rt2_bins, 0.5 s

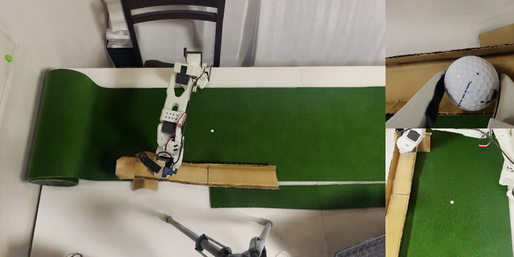R 313 -66 67, 50 -7 -86, -15 -99 0, 42. Camera 457 19 834, -33 -2 -94, -3 100 -1

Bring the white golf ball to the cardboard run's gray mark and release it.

0 128 128 118 128 126 128 204
